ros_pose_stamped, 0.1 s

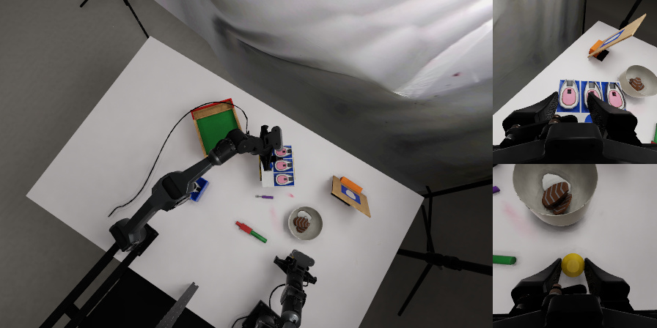R 253 -273 43, 43 6 -90, 8 -100 -2, 39. L 549 0 165, 38 -57 -73, -81 -58 3, 51. Camera 276 -30 1187, 16 10 -98, 54 -84 0
right_pose: {position: {x: 0.2532, y: -0.2733, z: 0.0433}, orientation: {x: -0.974, y: -0.036, z: -0.221, w: 0.020}}
right_gripper: {position: 0.0394}
left_pose: {position: {x: 0.5492, y: 0.0000, z: 0.1652}, orientation: {x: 0.829, y: -0.420, z: 0.321, w: 0.183}}
left_gripper: {position: 0.0510}

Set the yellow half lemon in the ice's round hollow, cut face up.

right_pose: {position: {x: 0.2791, y: -0.2527, z: 0.0922}, orientation: {x: -0.956, y: -0.027, z: -0.289, w: 0.041}}
right_gripper: {position: 0.0347}
left_pose: {position: {x: 0.5083, y: 0.0092, z: 0.1968}, orientation: {x: 0.875, y: -0.313, z: 0.255, w: 0.268}}
left_gripper: {position: 0.0509}
